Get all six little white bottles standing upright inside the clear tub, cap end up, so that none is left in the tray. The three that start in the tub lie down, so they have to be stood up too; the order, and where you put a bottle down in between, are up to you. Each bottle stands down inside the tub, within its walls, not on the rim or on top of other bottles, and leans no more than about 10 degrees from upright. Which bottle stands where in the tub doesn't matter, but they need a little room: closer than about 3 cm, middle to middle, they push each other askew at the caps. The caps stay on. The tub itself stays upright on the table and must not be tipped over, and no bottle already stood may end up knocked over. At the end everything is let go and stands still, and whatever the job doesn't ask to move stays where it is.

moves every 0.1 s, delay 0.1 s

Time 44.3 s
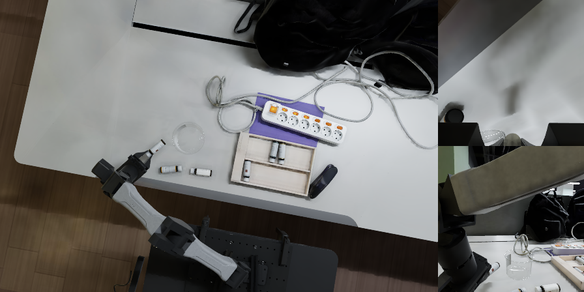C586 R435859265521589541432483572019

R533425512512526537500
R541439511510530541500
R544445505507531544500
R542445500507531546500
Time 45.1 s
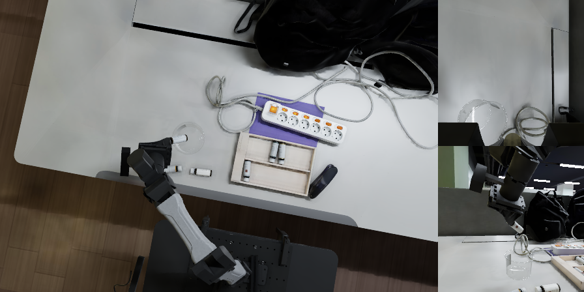C586 R460821273479573565528441576019

R538503480494529549500
R536511477492528550500
R527515475491525546500
R520517475490522542500
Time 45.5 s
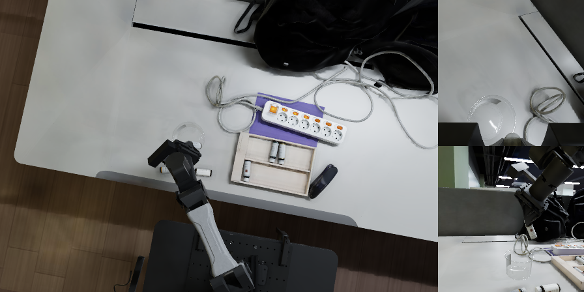C586 R476826270471565570574468560019

R507515480491514530500
R501514484492508521500
R495503490496503513500
R496495494499501508500
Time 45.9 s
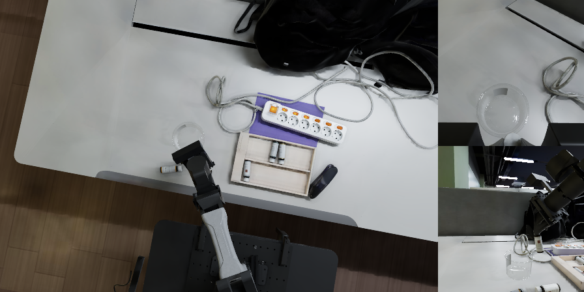C586 R479833266467565568586491550019

R497491496501500505500
R499491497502500503500
R499491497502499503500
R500491497502499502500
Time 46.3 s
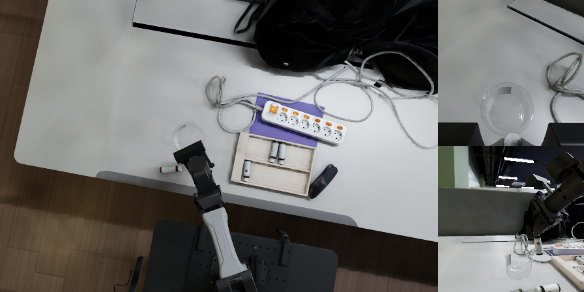C586 R478834265465565568587495549019

R500491498
R501492499
R501496499
hold
